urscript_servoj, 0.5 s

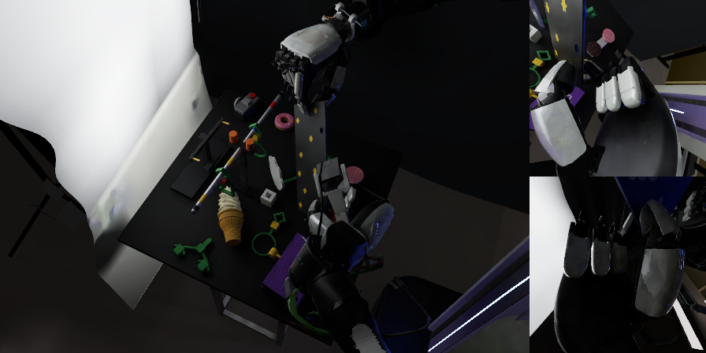R joints -11 -47 62 -70 37 24, 401 -77 234, -45 74 -50, -69 -64 -33, 2, tips 36 85 67, 38 56 71, 22 74 7, 37 72 -7, 50 71 -23. L joints 17 -43 42 -55 60 -125, 317 55 148, 63 -33 -70, -69 -65 -31, 14, tips 25 -90 76, 25 -49 77, 19 -76 9, 34 -74 0, 49 -77 -18. Camera 273 443 832, 21 -50 -84, -92 -40 0
servoj([-0.1967, -0.8272, 1.0792, -1.2224, 0.6455, 0.4171]) # right
rq_move(249) # right
set_thumb([0.036, 0.085, 0.067]) # right
set_index([0.038, 0.056, 0.071]) # right
set_middle([0.022, 0.074, 0.007]) # right
set_ring([0.037, 0.072, -0.007]) # right
set_little([0.050, 0.071, -0.023]) # right
servoj([0.2962, -0.7564, 0.7306, -0.9666, 1.0419, -2.1737]) # left
rq_move(218) # left
set_thumb([0.025, -0.090, 0.076]) # left
set_index([0.025, -0.049, 0.077]) # left
set_middle([0.019, -0.076, 0.009]) # left
set_ring([0.034, -0.074, 0.000]) # left
set_little([0.049, -0.077, -0.018]) # left

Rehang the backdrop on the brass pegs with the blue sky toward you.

servoj([-0.1955, -0.8272, 1.0792, -1.2217, 0.6540, 0.4229]) # right
rq_move(255) # right
servoj([0.3047, -0.7016, 0.6949, -0.9800, 1.0556, -2.1521]) # left
rq_move(198) # left
set_thumb([0.025, -0.091, 0.076]) # left
